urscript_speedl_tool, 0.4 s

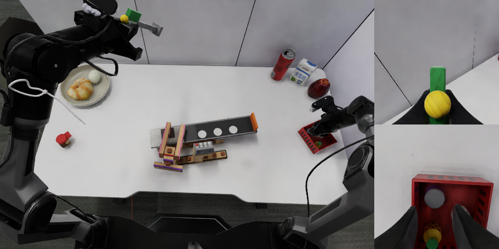R 470 788 342, -8 98 16, 88 0 48, 31. L -125 360 394, 41 47 78, 83 17 -53, 10. Camera 859, -1 91 42, 100 1 0

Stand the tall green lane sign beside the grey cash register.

speedl(in_tool([0.000, 0.000, 0.000, 0.00, 0.00, 0.00]), a=5) # right
rq_move(178) # right
speedl(in_tool([-0.001, 0.112, 0.039, -0.27, -0.04, 0.19]), a=5) # left
rq_move(255) # left
